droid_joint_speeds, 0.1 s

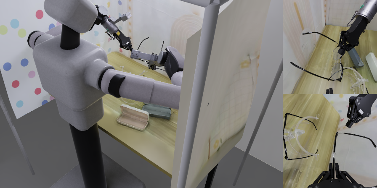R joints 69 58 -82 -110 9 7 30, 461 -23 236, 42 70 -58, 66 21 73, 6. L joints -44 49 35 -97 -20 40 -67, 477 117 252, 22 -69 -69, -97 -25 -5, 0. Camera -521 -787 1060, 59 49 -65, 64 -77 0

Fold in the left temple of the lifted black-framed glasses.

[-0.05, 0.04, -0.01, -0.05, -0.07, 0.05, -0.17, 1.00, -0.21, -0.08, 0.13, 0.15, 0.08, 0.08, -0.12, 1.00]
